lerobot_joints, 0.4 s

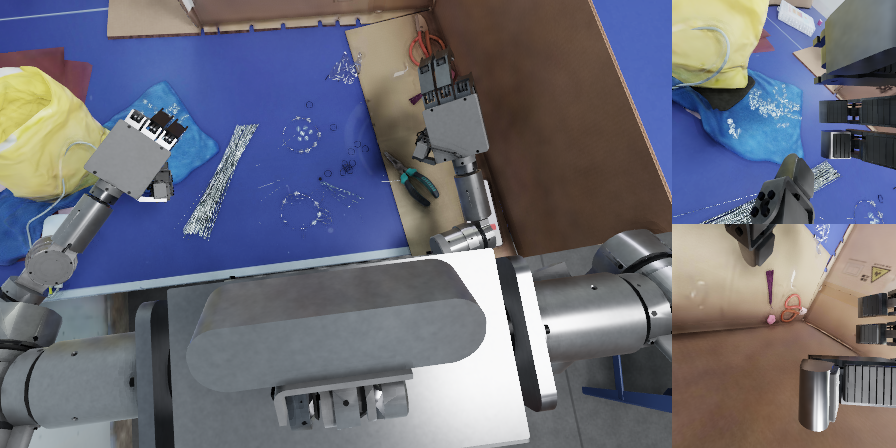R joints -133 115 -124 119 -39 24 144, 417 -264 175, 61 -21 -76, -73 23 -64, 104, tips -60 -37 150, -94 -157 147, -68 -175 144, -5 -90 64. L joints -63 -21 -90 135 -107 5 -102, 381 310 168, 21 13 -97, 95 -25 17, 21, tips -57 92 119, -57 116 114, -33 140 123, -11 105 32. Camera 65 -2 910, 17 -2 -99, -12 -99 0
{"right_j1.pos": -133.3, "right_j2.pos": 115.4, "right_j3.pos": -124.1, "right_j4.pos": 119.0, "right_j5.pos": -38.7, "right_j6.pos": 24.1, "right_j7.pos": 144.1, "right_grip.pos": 84, "right_thumb_x.pos": -60.0, "right_thumb_y.pos": -37.2, "right_thumb_z.pos": 150.3, "right_index_x.pos": -93.8, "right_index_y.pos": -156.5, "right_index_z.pos": 147.2, "right_middle_x.pos": -68.4, "right_middle_y.pos": -174.7, "right_middle_z.pos": 144.3, "right_ring_x.pos": -5.4, "right_ring_y.pos": -90.0, "right_ring_z.pos": 64.2, "left_j1.pos": -63.3, "left_j2.pos": -21.3, "left_j3.pos": -90.4, "left_j4.pos": 135.3, "left_j5.pos": -106.8, "left_j6.pos": 4.8, "left_j7.pos": -101.8, "left_grip.pos": 16, "left_thumb_x.pos": -57.0, "left_thumb_y.pos": 92.2, "left_thumb_z.pos": 118.6, "left_index_x.pos": -57.3, "left_index_y.pos": 116.4, "left_index_z.pos": 114.4, "left_middle_x.pos": -33.4, "left_middle_y.pos": 139.8, "left_middle_z.pos": 122.6, "left_ring_x.pos": -11.4, "left_ring_y.pos": 105.1, "left_ring_z.pos": 31.7}

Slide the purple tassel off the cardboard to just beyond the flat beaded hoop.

{"right_j1.pos": -125.0, "right_j2.pos": 118.7, "right_j3.pos": -123.2, "right_j4.pos": 119.9, "right_j5.pos": -39.5, "right_j6.pos": 0.9, "right_j7.pos": 140.9, "right_grip.pos": 85, "right_thumb_x.pos": -59.7, "right_thumb_y.pos": -37.3, "right_thumb_z.pos": 150.2, "right_index_x.pos": -93.8, "right_index_y.pos": -156.6, "right_index_z.pos": 147.2, "right_middle_x.pos": -68.5, "right_middle_y.pos": -175.0, "right_middle_z.pos": 144.3, "right_ring_x.pos": -5.5, "right_ring_y.pos": -89.9, "right_ring_z.pos": 63.8, "left_j1.pos": -63.3, "left_j2.pos": -21.3, "left_j3.pos": -90.4, "left_j4.pos": 135.3, "left_j5.pos": -106.7, "left_j6.pos": 4.8, "left_j7.pos": -101.8, "left_grip.pos": 18, "left_thumb_x.pos": -57.0, "left_thumb_y.pos": 92.3, "left_thumb_z.pos": 118.3, "left_index_x.pos": -57.0, "left_index_y.pos": 115.6, "left_index_z.pos": 113.9, "left_middle_x.pos": -33.1, "left_middle_y.pos": 138.9, "left_middle_z.pos": 122.3, "left_ring_x.pos": -11.3, "left_ring_y.pos": 105.1, "left_ring_z.pos": 32.3}
